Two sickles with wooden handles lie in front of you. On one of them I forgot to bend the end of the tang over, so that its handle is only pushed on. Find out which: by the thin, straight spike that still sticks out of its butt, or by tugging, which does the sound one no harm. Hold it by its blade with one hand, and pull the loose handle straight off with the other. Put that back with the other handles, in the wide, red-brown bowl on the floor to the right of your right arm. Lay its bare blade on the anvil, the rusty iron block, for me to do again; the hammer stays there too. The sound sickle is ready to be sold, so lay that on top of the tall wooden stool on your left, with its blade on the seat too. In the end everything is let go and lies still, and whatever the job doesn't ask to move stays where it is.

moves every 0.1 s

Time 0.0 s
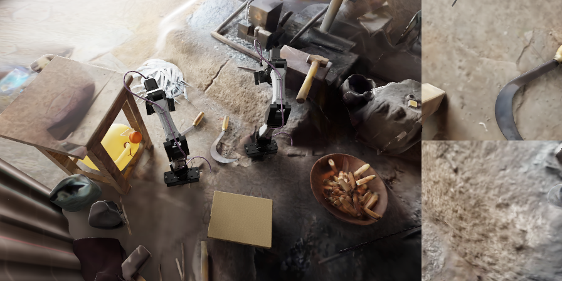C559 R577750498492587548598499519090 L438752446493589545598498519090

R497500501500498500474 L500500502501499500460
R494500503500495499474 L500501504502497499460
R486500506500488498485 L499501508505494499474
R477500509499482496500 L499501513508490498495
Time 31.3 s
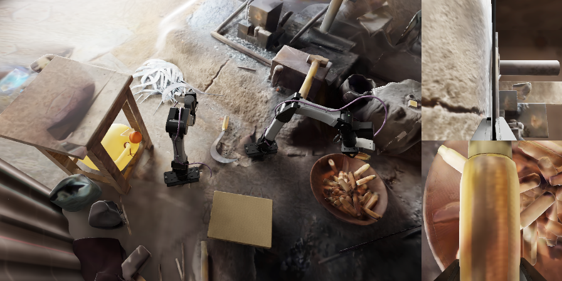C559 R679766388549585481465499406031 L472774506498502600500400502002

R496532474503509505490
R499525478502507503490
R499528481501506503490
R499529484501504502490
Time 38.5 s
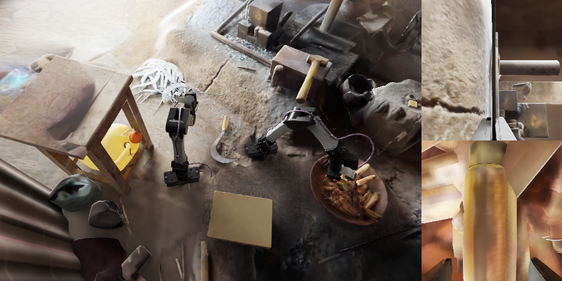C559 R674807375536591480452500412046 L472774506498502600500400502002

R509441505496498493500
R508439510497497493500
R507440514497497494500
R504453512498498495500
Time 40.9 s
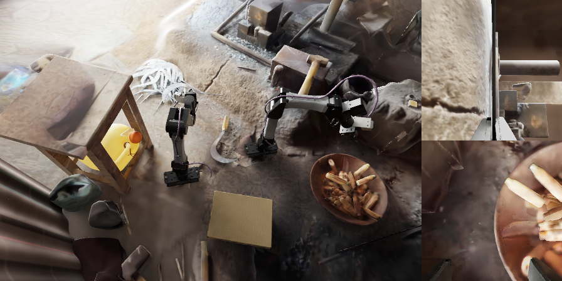C559 R682749411571570488470515406046 L472774506498502600500400502002

R492457527503497488500 L501500501
R490457528504496488500 L502499502
R488455535505495487500 L502499503500501500499
R489459527504496488500 L503499503
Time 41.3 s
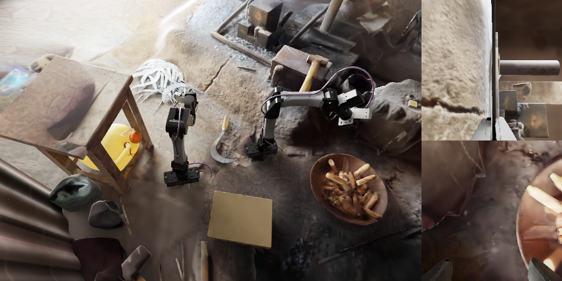C559 R680742420576564493475521406046 L472774506498502600500400502002

R487458528505496488500 L505498505500503500499
R486458529506496488500 L507496507500504500499
R484455536507494487500 L510495509500505500499
R486461527506495488500 L509496509500505500499
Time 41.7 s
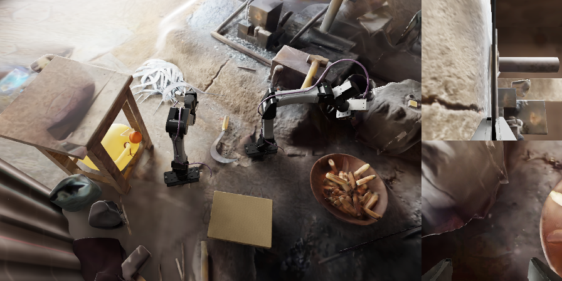C559 R677734428581558500481527406046 L473773507500502600500400502002

R483461527507495488500 L511496510499506500499
R482461529508494488500 L513498512499507500499
R480458537509492487500 L516497514498509500499
R483463528507494489500 L513499512499507500499
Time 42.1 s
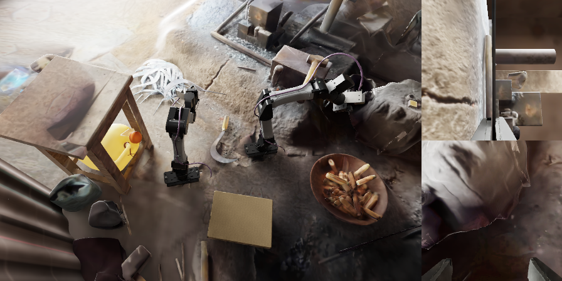C559 R673728437585552508488534407046 L476769509506500600500400500002

R482462527508494489500 L515502512498508500499
R480461529510493489500 L517505513497509501499
R476459536511491488500 L519503515497511501499
R479463527510493489500 L516502512497509500499
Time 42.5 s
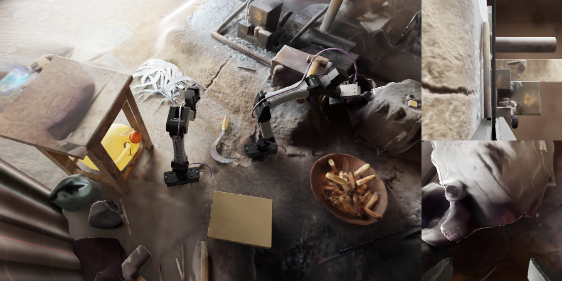C559 R668722446586547517496541409046 L480768512513500599500400500002

R477462527511492489500 L516502511498510500499
R476462529512491489500 L517503511497510501499
R472460536513489488500 L519501513497511501499
R478464527511491489500 L516502511498509500499
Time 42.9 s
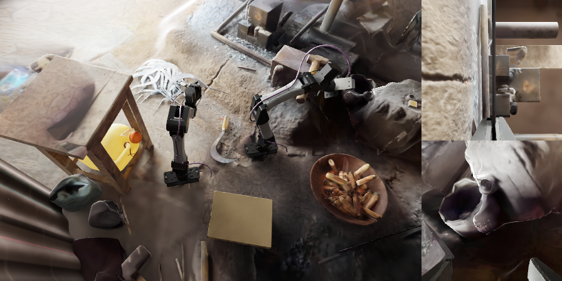C559 R661717455587541529505549413046 L484765514521500598500400501002

R476465525512491490500 L516501510498510500499
R475468528513490492500 L518502511497510500499
R471468534514488492500 L520501512497511500499
R467468535516486493500 L521498512498512500499
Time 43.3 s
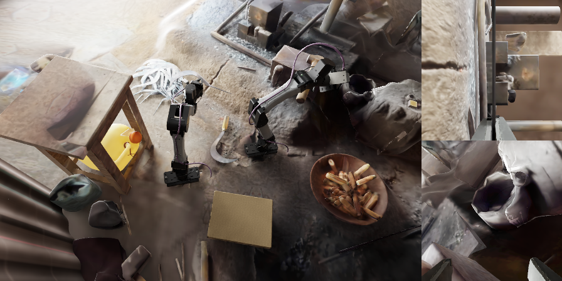C559 R655712463585535541515557420046 L488763517530501596500400501002

R466468533517486494500 L521498511498513500499
R468472530516487495500 L520500510498512500499
R467476531515486496500 L520500509497513501499
R466479532516485498500 L521499508497514501499
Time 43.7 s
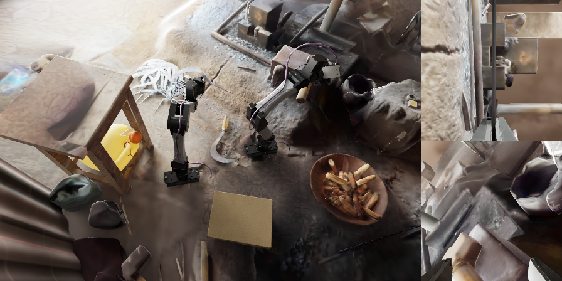C559 R645707473579527555526567430046 L493760519540500592500400501002

R469480528514486498500 L519499507497512500499
R467479528515485499500 L519498507498513500499
R465479528515484500500 L520499506498513500499
R467481525514485500500 L518500506497512500499
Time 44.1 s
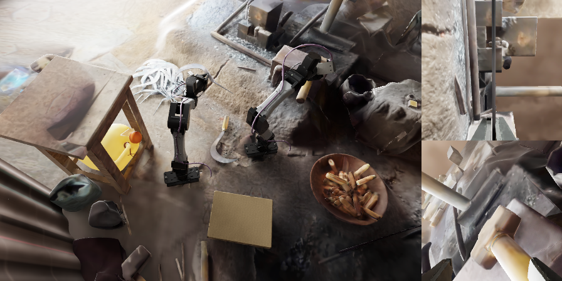C559 R636705482569523569532575443046 L498757520550500587500400501002

R465482525514484501500 L518499505497513500499
R463483526514483502500 L519498505498513501499
R466484523513485501500 L516499505498512500499
R464484522513484502500 L516499504498512500499
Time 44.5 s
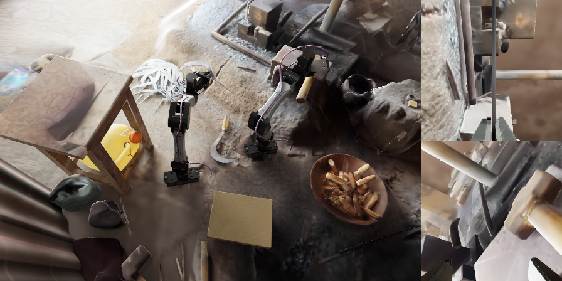C559 R627705491556520580536582455046 L503754521559500580500400500002

R461485522513483503500 L517499503497513501499
R464484518512485502500 L515499503497512501499
R461485517512484503500 L515497502498513500499
R459486517513483504500 L515497500498513500499
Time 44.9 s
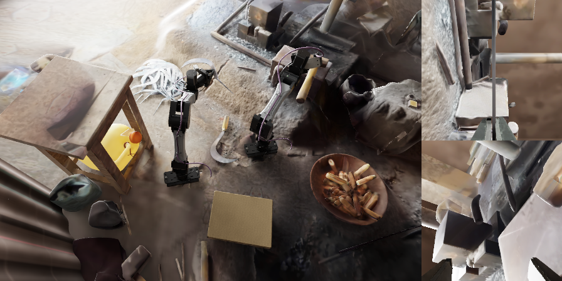C559 R617705498542517589536587466046 L507751521568500573500400501002

R463486514512484504500 L513500501498512500499
R460487513511483504500 L513499500497512501499
R457486513511482505500 L513498500497513501499
R460487510511483504500 L511498500497511500499
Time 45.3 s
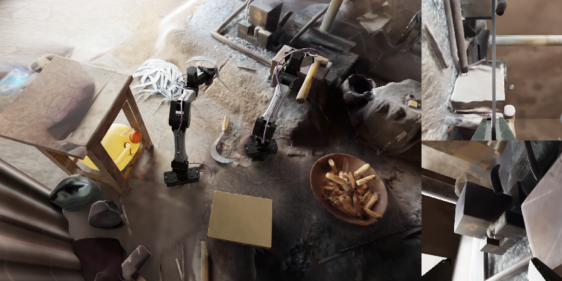C559 R606706503526515595534591477046 L511748520576500565500400501002

R458488508510483505500 L511498499498512500499
R456489507510482505500 L512499498497513501499
R459489505510483504500 L510501499497512501499
R458491504509482505500 L509499498497511501499
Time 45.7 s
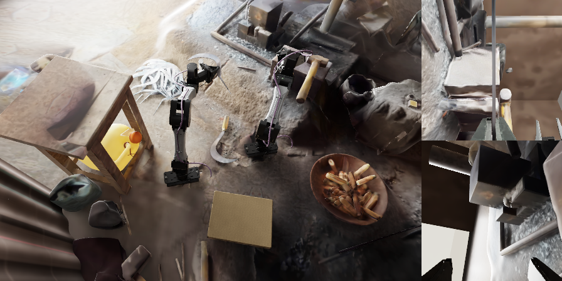C559 R595708507509513599530594485046 L515744519582500557500400501002

R456492503509482506500 L509499497497512500499
R458490501509483505500 L507501499498510500499
R457492499509482505500 L506502499498510500499
R456493497509481505500 L505503498497509501499
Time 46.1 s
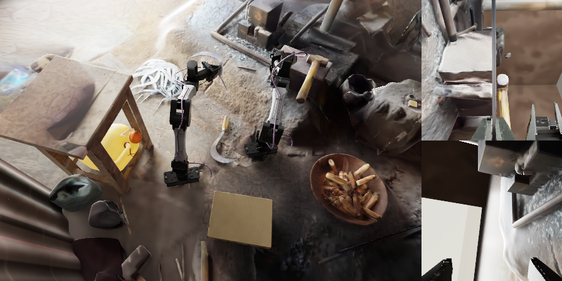C559 R583712509492511599524597491046 L517742517587500549500400500002

R459493496508482505500 L504502499497508501499
R458495494507482505500 L504502500497507501499
R456496492507481505500 L503503501498506500499
R459496491507482505500 L502505502498505500499
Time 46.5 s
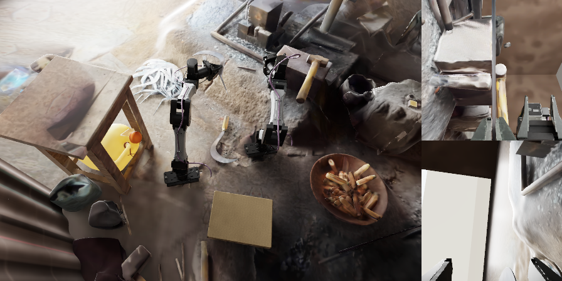C559 R571716509475510596519598495046 L518740516590500543500400501002

R459498489507481505500 L502507502497504500499
R459499487507481505500 L501506503497503500499
R460499486507481504500 L500505504497503500499
R460500484506481504500 L500505505498502500499
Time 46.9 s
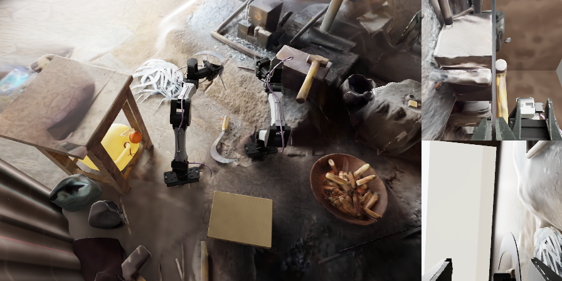C559 R560722507458509590514599496046 L519740515591500541500400501002

R460501482506480505500 L500506505
R462501481506481505500 L499507505
R462503479506481505500 L499507505
R462503477506480505500 L499504503
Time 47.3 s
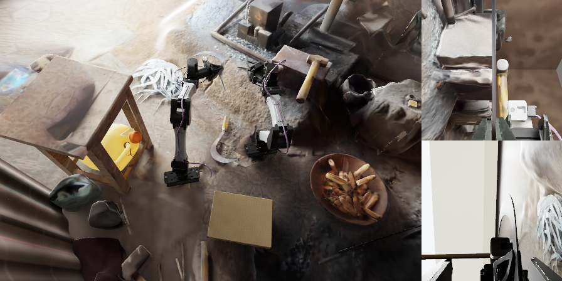C559 R550729504443508582509600496046 L519742516592501540500400503002

R464502476506481504500
R465503474506480504500 L501498499
R466502472506481505500 L501497499
R468503472506481505500 L501498499
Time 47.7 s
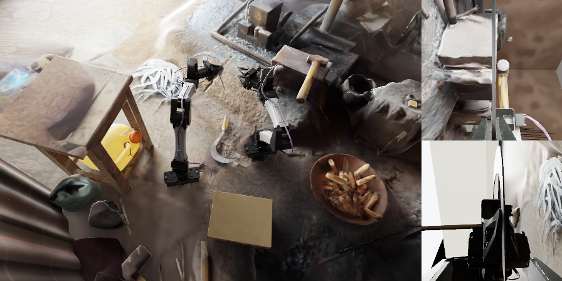C559 R540736498429508570506600495046 L519742517592501540500400503002

R477496477506486504500
R482493480506488503500
R485492480507489503500
R485494480506489503500
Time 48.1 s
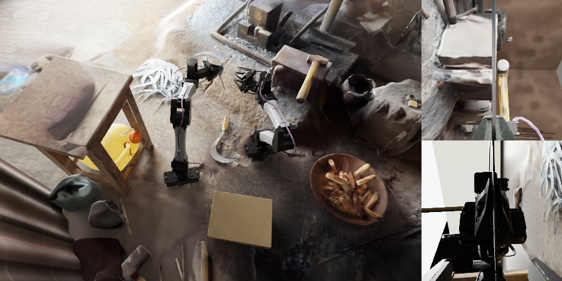C559 R535739493422506562504600495046 L519742517592501540500400503002

R486495481505490503500
R488493483506491502500
R489492484506492502500
R490492485506493502500
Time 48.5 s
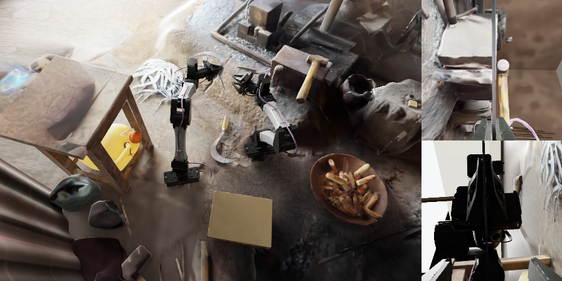C559 R532741491418506557503600494046 L519742517592501540500400503002

R491493486506493502500
R491493486506493502500
R493492487506494502500
R494490489506495502500
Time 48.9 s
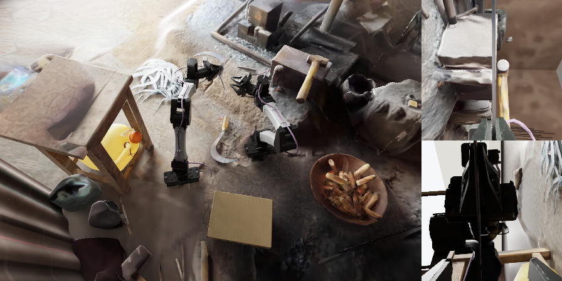C559 R530743489416505554502600493046 L519742517592501540500400503002

R496488490506496502500
R496488491506496502500
R496488491506496501500
R496489492506497501500
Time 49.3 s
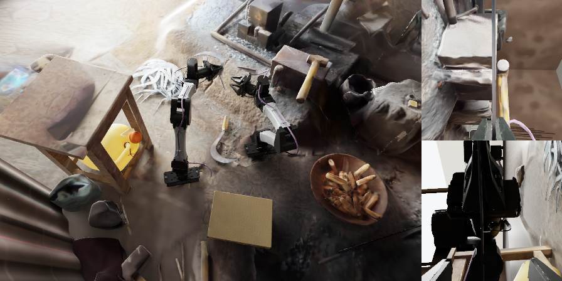C559 R530742488415504553501600495046 L519742517592501540500400503002

R497490493505497501500
R499493496504498501500
R500497498
hold
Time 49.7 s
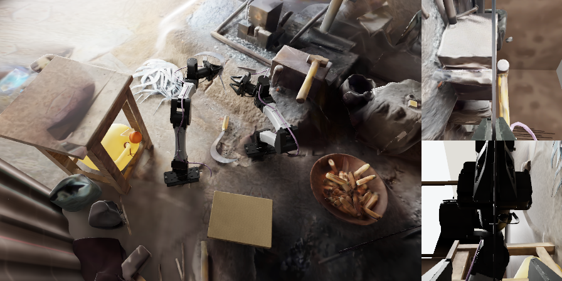C559 R529739486414501551500600499046 L519742517592501540500400503002

hold
R501501501
R501501501
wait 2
R496501504
R492501506
R482501513
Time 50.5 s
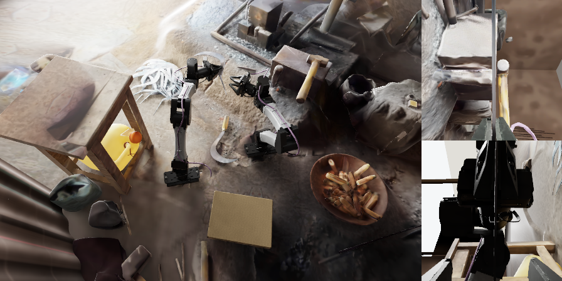C559 R528740486413501550500600499046 L519742517592501540500400503002

R476500518500502499500
R482497518501503500500
R485489518503505501500
R488481516506505502500
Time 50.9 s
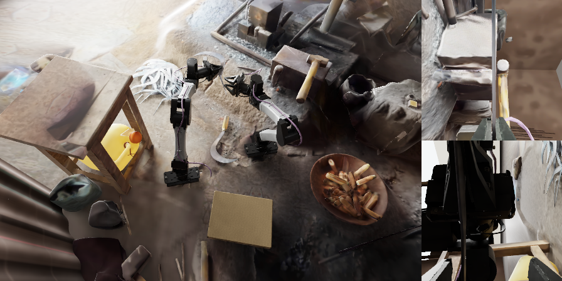C559 R521745491413505549503600494046 L519742517592501540500400503002

R485480515506503502500
R489483513505503502500
R491485512504503501500
R492485510504503501500
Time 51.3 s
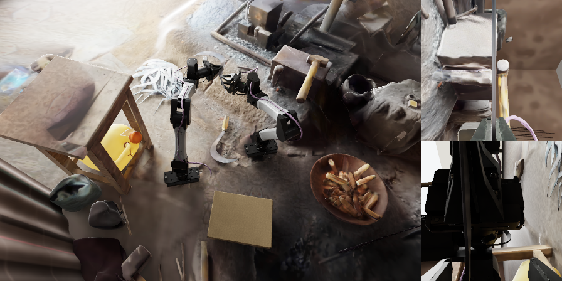C559 R517744494413505550503600495046 L519742517592501540500400503002

R491485510504503501500
R492487509504502502500
R493488509503502501500
R493488508503502501500
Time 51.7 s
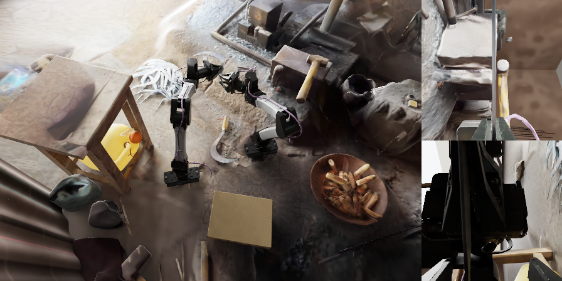C559 R515744495414505551503600495046 L519742517592501540500400503002

R493486508503502502500
R494487506504502502460
R497487506503502502460
R498487504503501501475
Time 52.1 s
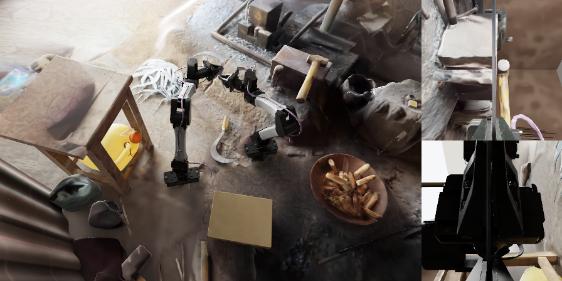C559 R513741496414501551501600499002 L519742517592501540500400503002

R498497504
R498498504
R498498504
R499498503
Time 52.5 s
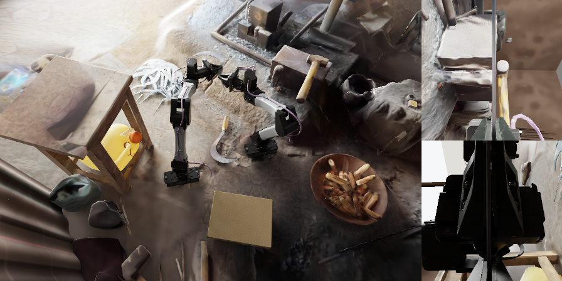C559 R513741496414502551501600498002 L518742517591501541500400503002

R500498503
R501499502
R501499502
R501499502
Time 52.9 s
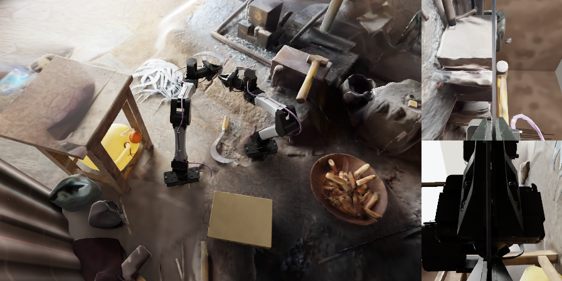C559 R513740496414503551502600498002 L518742517591501541499400503002

R501499502
R501499502
R501499502
R501499502
R501499502
R501499502
R501499502
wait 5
L501500499500501501539
L501500499500501501539
R499497498 L500501500498501500525
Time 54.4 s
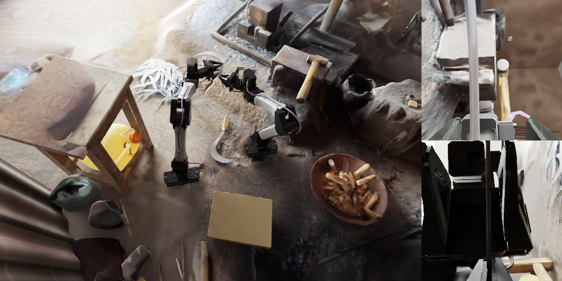C559 R513743499416506555504600496002 L519740516592500540501400499040

R498492493502497503499 L498504502496500499500
R497490491502496504499 L497507503495499499500
R497490492502496504499 L497508503495499499500
R498490492502496503499 L486507500495499499500
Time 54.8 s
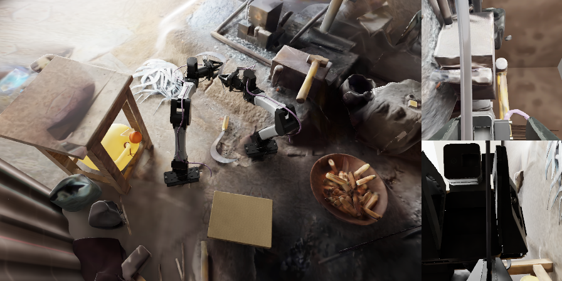C559 R513742499416505555504600496002 L519740516592500540500400500040

R498491493502497503499 L475507497496499500500
R498494495502497502499 L464507490497500500500
R499497497 L455505486
R499501499 L454503482
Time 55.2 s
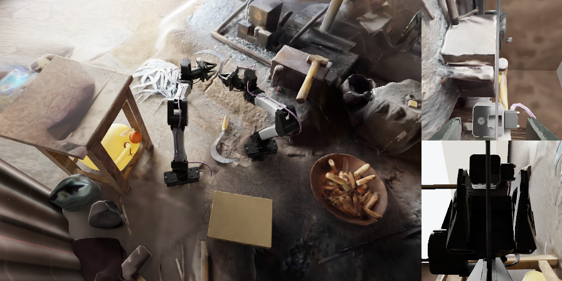C559 R513740497415501552501600499002 L508741514591502541500400503040

R500503500 L471501486
R502503504499502500499 L475501482507500503500
R503502507499504500499 L473503479512499506500
R503502507499504499499 L479505481511499506500
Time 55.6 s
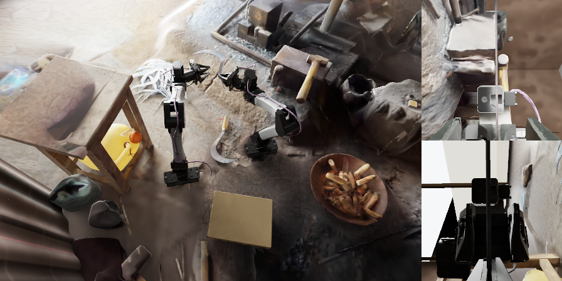C559 R513739497414501552501600499002 L499740508591502542502400499040

R508498514499508499499 L477503483515498507500
R513495522500512499499 L478505483517497509500
R521490533500519499499 L479510481519497511500
R526488540500523499499 L478509481521496512500
